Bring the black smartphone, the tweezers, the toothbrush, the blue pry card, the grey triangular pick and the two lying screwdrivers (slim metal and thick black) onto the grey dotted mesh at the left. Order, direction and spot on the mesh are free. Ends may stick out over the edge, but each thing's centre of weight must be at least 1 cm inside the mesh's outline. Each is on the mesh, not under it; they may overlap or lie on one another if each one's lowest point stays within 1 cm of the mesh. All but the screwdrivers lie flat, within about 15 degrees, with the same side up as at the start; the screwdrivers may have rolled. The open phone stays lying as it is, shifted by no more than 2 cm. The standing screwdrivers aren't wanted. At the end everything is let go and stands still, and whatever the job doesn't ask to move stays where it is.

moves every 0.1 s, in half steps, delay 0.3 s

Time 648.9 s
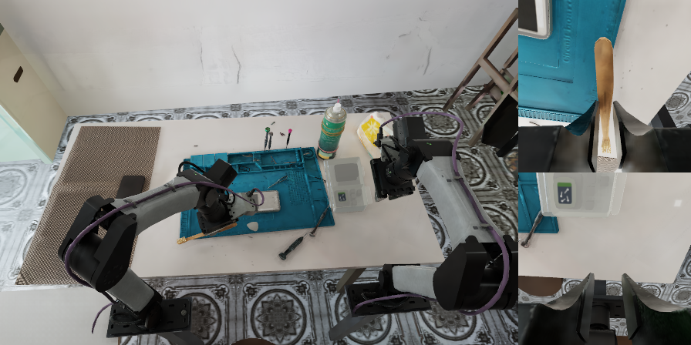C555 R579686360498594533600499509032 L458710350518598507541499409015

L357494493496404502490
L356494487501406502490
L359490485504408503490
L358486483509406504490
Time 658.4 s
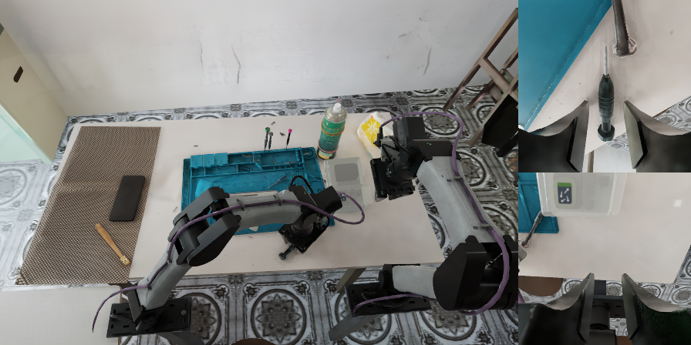C555 R579686360498594533600499509032 L522722340511599510566500425040

L500500500500498500460
L497500499499500503480
L495500498499500503486
L495484498499500503486
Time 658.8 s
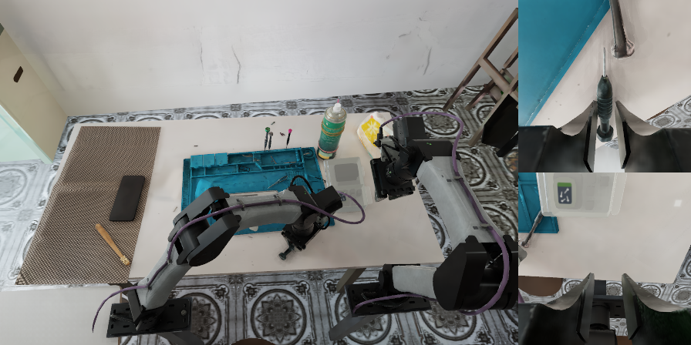C555 R579686360498594533600499509032 L522722340512599510567499426015

L494468497499500503486
L492440497
L492414497
L465408502498486505490
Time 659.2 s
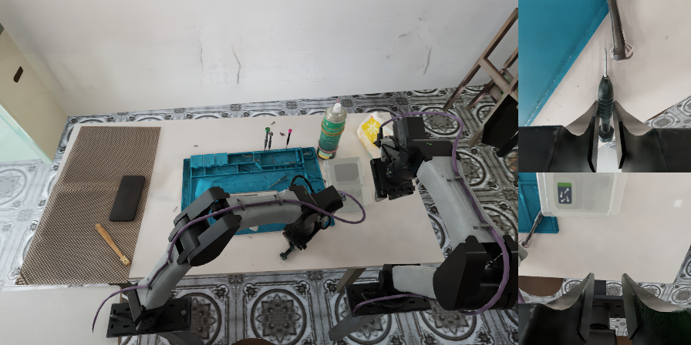C555 R579686360498594533600499509032 L523722340513599511567499426015

L438406507497474506490
L388422518497452506490
L352424536499434503490
L318440545503424501490
